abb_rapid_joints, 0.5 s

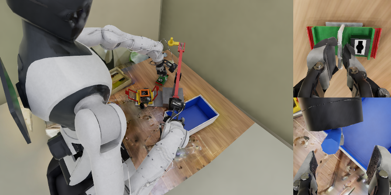R joints -109 -47 104 -126 -39 -18 56, 352 -257 165, 54 46 -70, 56 -82 -10, 82. L joints 6 -88 32 -26 7 -35 -33, 592 107 68, 21 -19 -96, -91 -39 -12, 7. Camera -6 -477 919, 35 47 -81, 80 -60 0
T_ROB_R: MoveAbsJ [-109.4,-47.5,103.9,-125.7,-38.6,-18.4,55.8], vmax, fine, tool0;
T_ROB_R: g_MoveTo 81.9;
T_ROB_L: MoveAbsJ [6.2,-88.3,32.4,-25.8,7.3,-34.8,-33.3], vmax, fine, tool0;
T_ROB_L: g_MoveTo 7.3;

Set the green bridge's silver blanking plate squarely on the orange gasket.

T_ROB_R: g_MoveTo 83.5;
T_ROB_L: MoveAbsJ [-1.5,-76.9,30.5,-48.8,2.4,-19.9,-40.4], vmax, fine, tool0;
T_ROB_L: g_MoveTo 0.0;
